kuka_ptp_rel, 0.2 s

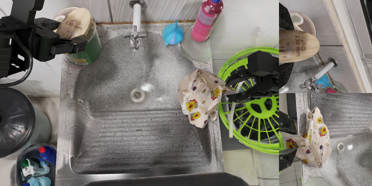R joints -3 -55 14 -112 6 26 75, 367 -268 62, 3 47 -88, 100 -7 -1, 31. L joints -36 53 -23 -119 96 72 35, 494 176 212, 57 -33 -75, -50 -86 0, 69. Camera 153 11 822, 27 -1 -96, -2 -100 0

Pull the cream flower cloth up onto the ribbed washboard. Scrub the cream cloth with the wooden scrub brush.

R: PTP_REL {A1 -0.28, A2 0.02, A3 0.02, A4 2.70, A5 -0.13, A6 -2.59, A7 -0.08}
R: GRIP(0.0)
L: PTP_REL {A1 -2.09, A2 -0.42, A3 -1.68, A4 2.68, A5 -4.13, A6 -0.04, A7 -4.51}
L: GRIP(28.3)
